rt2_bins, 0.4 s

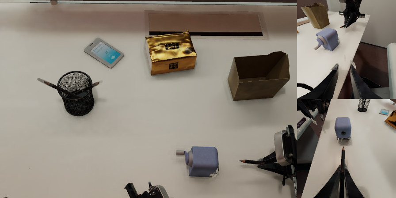R 333 -291 49, 1 82 -57, 100 -2 -1, 6. L 210 -67 50, 44 -80 -41, -88 -48 0, 31. Camera 27 4 866, 50 0 -87, 5 -100 3

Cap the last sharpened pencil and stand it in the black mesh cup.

0 128 128 128 128 128 128 255 127 128 126 127 128 130 167
